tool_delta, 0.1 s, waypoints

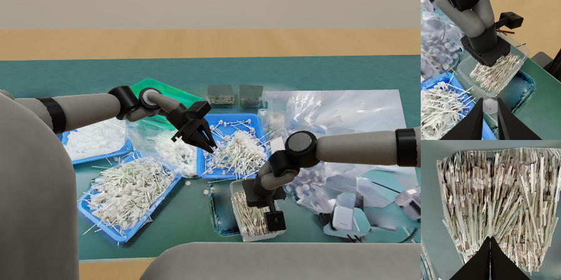R 143 574 292, 1 100 0, -99 1 -12, 0. L 3 402 365, 71 57 -42, -59 14 -80, 13. Base. Camera 621, 0 72 70, 100 0 0

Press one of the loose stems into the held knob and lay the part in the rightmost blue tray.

R500502498499500501499 L500500500500500500495 B500500500
